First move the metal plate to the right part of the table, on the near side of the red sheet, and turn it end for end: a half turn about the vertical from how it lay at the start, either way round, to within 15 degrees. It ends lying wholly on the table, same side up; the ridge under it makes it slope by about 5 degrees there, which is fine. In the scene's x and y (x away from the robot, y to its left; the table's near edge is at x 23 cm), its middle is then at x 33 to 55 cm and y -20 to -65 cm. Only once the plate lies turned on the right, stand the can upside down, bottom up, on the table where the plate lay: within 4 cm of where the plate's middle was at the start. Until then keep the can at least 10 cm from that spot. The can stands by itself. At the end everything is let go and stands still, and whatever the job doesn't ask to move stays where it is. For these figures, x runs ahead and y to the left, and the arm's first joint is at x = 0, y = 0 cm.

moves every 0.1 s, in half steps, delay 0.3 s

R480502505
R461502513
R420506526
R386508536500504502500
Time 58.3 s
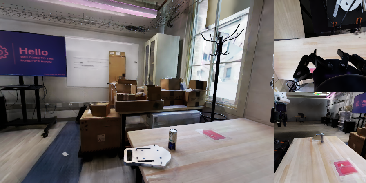C508 R650551356515599497403514480086e632446245

R353514551
R336516560500506504500
R328520567500506504500
R327524571500508504500
R325530571500508504495
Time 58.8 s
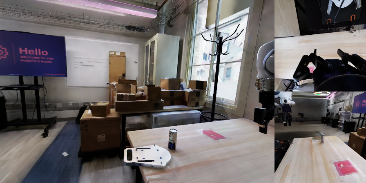C508 R634552360514599498403513480086e632444250

R325534573498508504495
R323538571498508506489
R323540573498510506492
R321544573498510506485
R321548573498510506491
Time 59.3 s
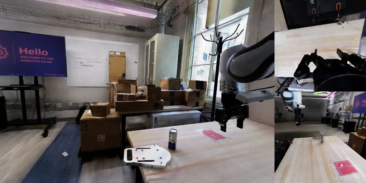C508 R598557371511599499402511481079e627441270

R319552571499510508483
R317554572499510508490
R319558571499510508484
R319560571498508506492
R321564573498508506487
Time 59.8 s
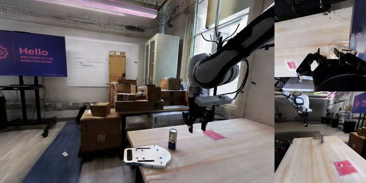C508 R570564380508600500402508484057e618442290

R323566575500508504493
R325572577502508504489
R327576577502508502495
R329582575502508502500
R331588575502508502500
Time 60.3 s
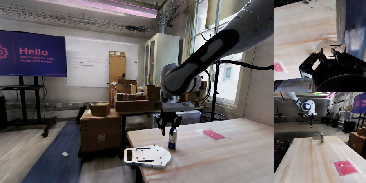C508 R537575389502600499401502487039e605452311

R337596572502506500500
R345602572502506498500
R368600566502506496500
R388598562502506494500
R420580552502506494500
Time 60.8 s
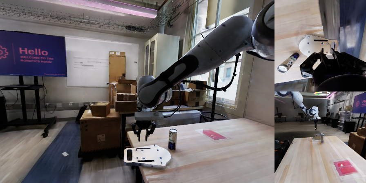C508 R507590399498600500401498489034e589472326

R443560544502504494500
R466534535504504494500
R484512527504504494500
R493498521504504494500
R501492514504504494500
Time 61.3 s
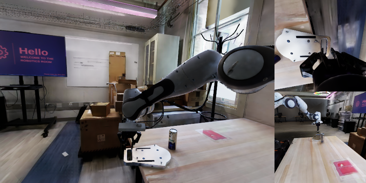C508 R488607405497600499401497490034e576495333

R503492512502504494500
R505494508502502494500
R502498506502502494500
R502500504
hold
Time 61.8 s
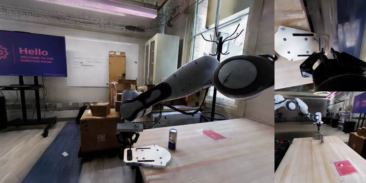C508 R487607407498600499400498491034e574500334

hold
hold
hold
hold
hold
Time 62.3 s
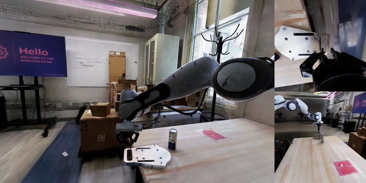C508 R488607408500600500400500492034e573501333

hold
R493506492
R485512487
R483522485
R481532485
R483538491
R488540497
R490542503
R490540505
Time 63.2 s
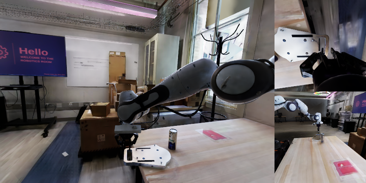C508 R486610406501600500400501491034e572503333

R490540507
R489540509
R487540509504502504500
R487542509504502506500
R485540509504502506500
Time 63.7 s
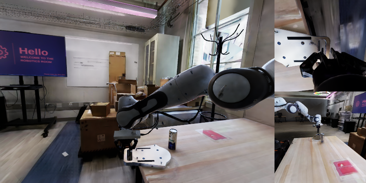C508 R486617404502600498400502491034e571508333

R485540511504500506500
R485528511506500506500
R485516511506500506500
R487508509504500506500
R487502509504500504500
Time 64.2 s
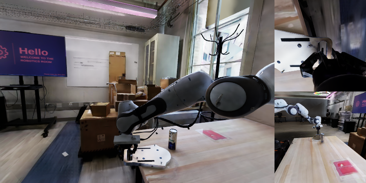C508 R486623404502600498400502492034e571513334

R489502509504500504500
R489502509
R490504507
R494504504
R496504502
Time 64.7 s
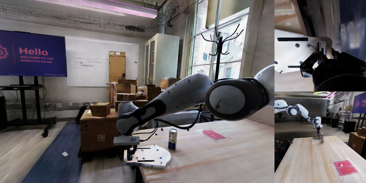C508 R486624405501600499400501492034e570515333

hold
hold
hold
hold
hold
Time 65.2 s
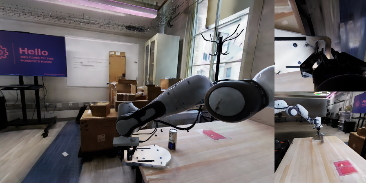C508 R484625406500600500400500492034e570515333

hold
R502500498500500500466
R502500498500500500466
R502500498500500500469
R500500496500500500479
R498498496498500502481
R498498496498500502481
R498498496498500502481
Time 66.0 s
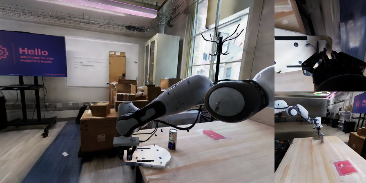C508 R485625406500600501400500492019e570515333

R498498496
R498498496
R498498496
R498498496
R498478496498500504490
R498458496499500508490
R504432494497508514490
R510406493497514520490
R529400488497534518490
R551398482497550514490
R576414472496570506490
R596430465494582500490
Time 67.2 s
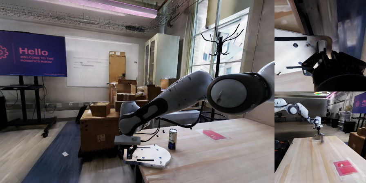C508 R484621407492600502400492497019e573507334

R619446461494590496490
R634452466496592496490
R652452469498590496490
R662448470498588496490
R668444468498584496490
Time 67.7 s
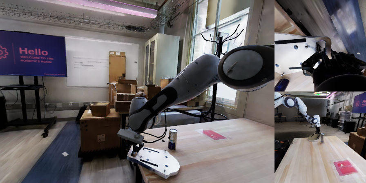C508 R495616405488599505408487537019e578492333

R670442466498582496490
R668442464500582498490
R664442462500582500490
R660444462500580500490
R656444463500580500490
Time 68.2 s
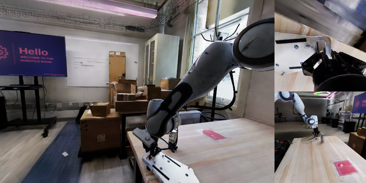C508 R523617403494599509440489579019e583477328

R652446469500578502490
R651446475500576502490
R649448483500576504490
R648450491500574504490
R648450499502572504490
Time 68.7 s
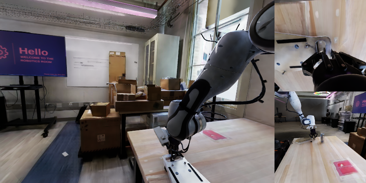C508 R558616398501599510491490599019e590467323

R647452507502570506490
R648452517502568506490
R651452529504568506490
R653450539506566506490
R656450545506564506490
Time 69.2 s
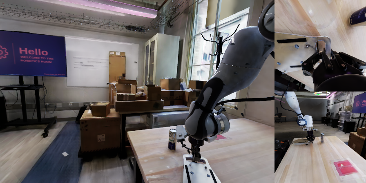C508 R586616396507599508532491594019e596462322

R656450545506562506490
R658452543506560506490
R659456538506558506490
R661460534504556506490
R663462532504554506490
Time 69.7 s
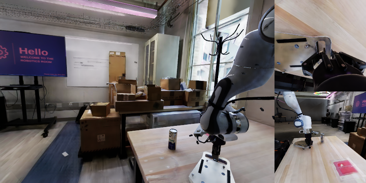C508 R621615399511599505570489570019e605461325

R665466532502554506490
R667468534502552506490
R669470538502552506490
R665472538504550504490
R661472536504548504490
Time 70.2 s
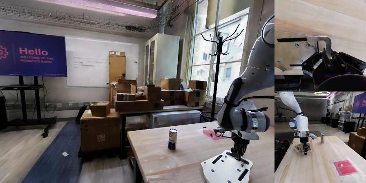C508 R654613397512599502590488541019e615462329

R637476538504540504490
R615478538504534504490
R585486540504524504490
R565492541504518504490
R541498541504512504490
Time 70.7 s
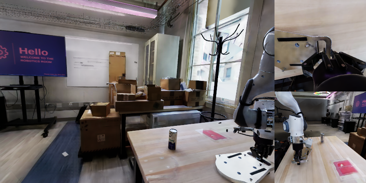C508 R680613396512599499598488516019e623465334

R527504542504508504490
R517504543504506504490
R515504545504504504490
R513496545506502502490
R513490543506502502490
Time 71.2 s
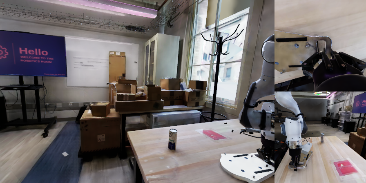C508 R689617395512599498599489506019e627469338

R513490541506502502490
R513490541506502502490
R513490541506502502490
R513490541506502502490
R511490539
R508490529
R503490518
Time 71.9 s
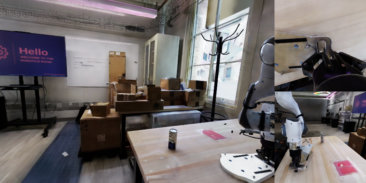C508 R689618397512599498599488506020e627471339

R501492508
R498492500
R496494496
R496494494
R496494494
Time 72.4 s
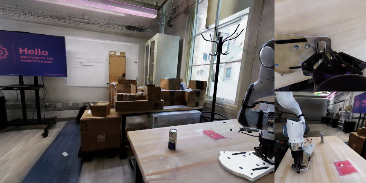C508 R691617401512599500599488505020e628472340

R496494494
R496494494
R496494494
R496494494
R496494494
R496494494
R496494494498498502515
R496494494498498502515
R496494496500498502515
R495502492498498502508
R495518482
R499530480494498498500
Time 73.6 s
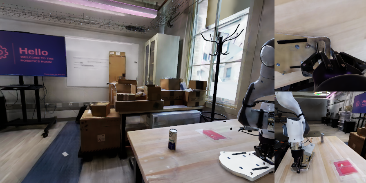C508 R691614403510599502599489504035e628471339

R501530486494498496500
R504524496
R504518504
R505512510
R507504514
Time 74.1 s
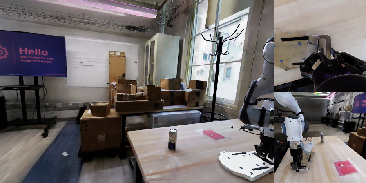C508 R690615399509600500600491504035e629469338

R505478514
R503454510
R494414504500492498500
R482378497496484502500
R449362492486456507500
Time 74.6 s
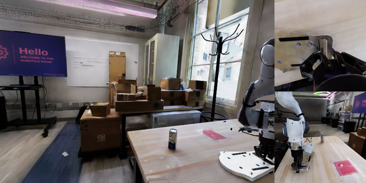C508 R690616400510599499599490506035e628470338

R421358484479432512500
R398378477473412514500
R390400472469402514500
R392422470467396514505
R395438470465392513505
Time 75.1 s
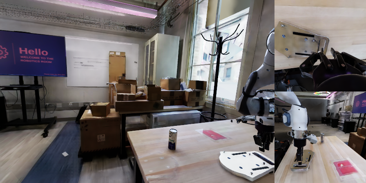C508 R686598404513599495594489534035e624462331

R400448473463390513509
R402452479463390511505
R409454485461390509509
R413456486461390509505
R415460488458390507511
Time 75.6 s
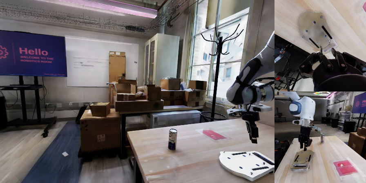C508 R667586403515597483550507586043e622455322

R419462488456388505506
R421464488456390503511
R423464488454390501506
R425466489452390500510
R427466491452390498505
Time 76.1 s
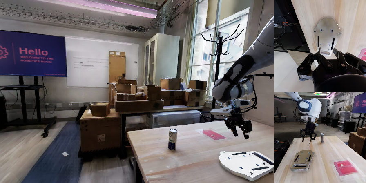C508 R648581404530592475473533590058e617454320

R427468493451392494509
R429472493449394492505
R429474495449394486510
R430474497447394484505
R428478499446394478508
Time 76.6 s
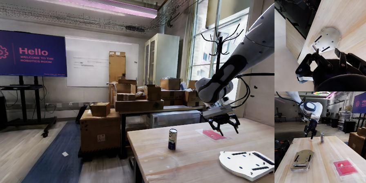C508 R632578404550584479425554538073e611455319

R428480501446396476500
R428484501448398470506
R428486501447398466500
R426488501449400462500
R422488500449402458500
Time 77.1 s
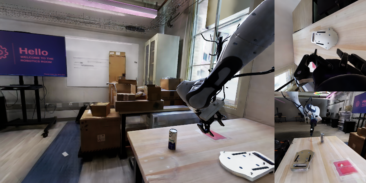C508 R615575405569573497431564465083e604455317

R420488502452404451500
R416488504454404449500
R412490506458406443500
R408490509461408439500
R401492511465412434500
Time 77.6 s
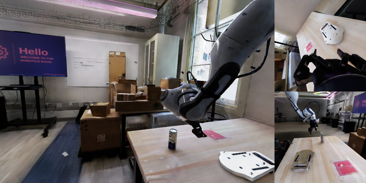C508 R597574408578557527489556418085e596458315

R395496516471414430500
R385500522477418428500
R378506531483422427500
R387514542489436435500
R396520556494448444500
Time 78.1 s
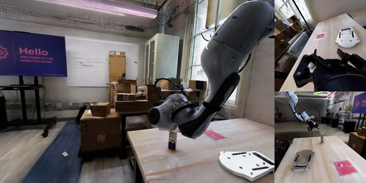C508 R578574411570539560551531420085e588461313

R428520559499470462500
R458518561500486478500
R483508545503496488500
R494500531503500492500
R501494518
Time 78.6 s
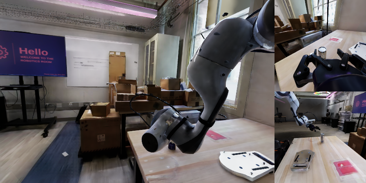C508 R559579418553523582583503445085e579469315

R503492512
R505490508
R505490508
R504494506
R504496504
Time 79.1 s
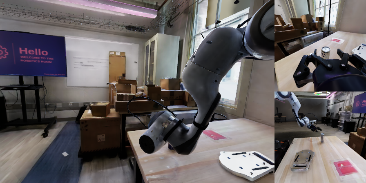C508 R557580422553521582584501446085e577473317

hold
hold
hold
hold
hold
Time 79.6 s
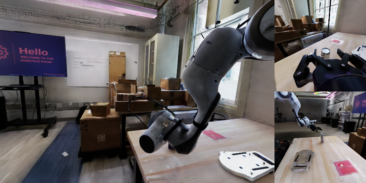C508 R557579423553519582584500446085e576473317

R502516502
R506530504
R513552509
R517570515
R520584523
R520590529500500506500
R519588535501500508500
R517584539501498510500
R513572539501498510500
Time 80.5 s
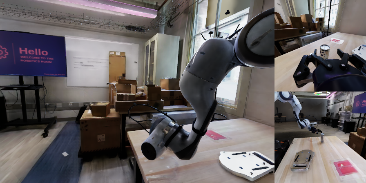C508 R561590425554518582584497445085e574480321

R511560537501498510500
R508548533501500510500
R506540530501500510500
R504534526499498510500
R504530522499498510500
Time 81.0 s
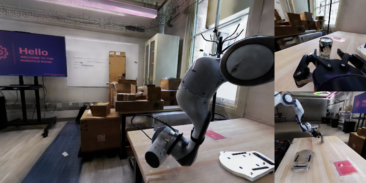C508 R565600430554517582584496446085e572488326

R501524516499498510500
R499518510501498510500
R496516504501498510500
R496514500499498510500
R496514500499500510500
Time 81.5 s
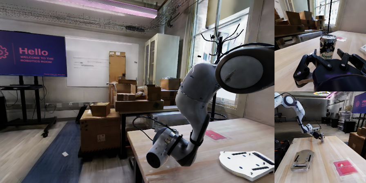C508 R567604435554517582584497445085e572492328

R496512500499500510500
R498510500499500508500
R500506500
hold
hold
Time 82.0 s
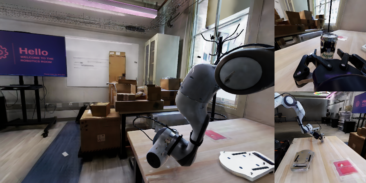C508 R567605435553519582584499446085e572493329

hold
hold
hold
R500498498500500500460
R500498498500500500460
R500498498500500500460
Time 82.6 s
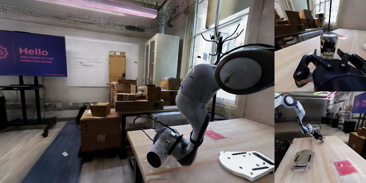C508 R567606435553520582584500446085e572493329

R500498498500500500460
R500498498500500500460
R500500498500500500460
R500500498500500500460
R500500498500500500460
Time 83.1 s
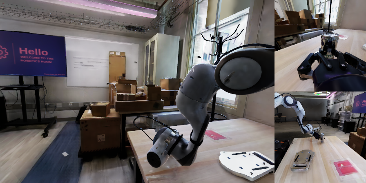C508 R567606435553520582584500446052e572493329

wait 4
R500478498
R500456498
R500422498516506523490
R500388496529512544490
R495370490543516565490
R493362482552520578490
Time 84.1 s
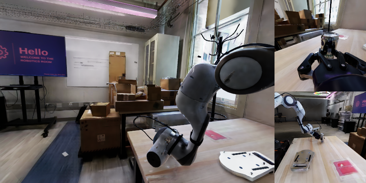C508 R566604435553520582584503445052e573490328

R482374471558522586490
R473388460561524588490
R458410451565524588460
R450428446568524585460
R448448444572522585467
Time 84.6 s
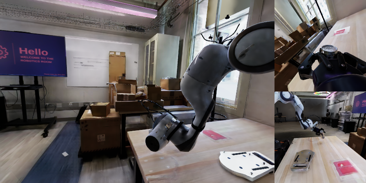C508 R562584436552520583561559447042e576480324

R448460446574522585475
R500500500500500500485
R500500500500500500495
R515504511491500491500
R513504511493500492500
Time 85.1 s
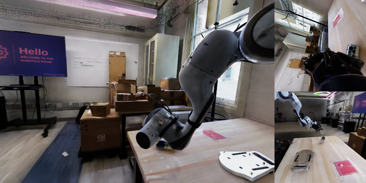C508 R552575429552515584518595473003e576475318

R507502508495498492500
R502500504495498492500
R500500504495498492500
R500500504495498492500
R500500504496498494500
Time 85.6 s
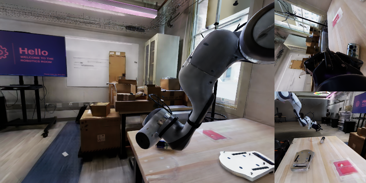C508 R553575429552515584516595473000e576475318

hold
hold
hold
hold
hold
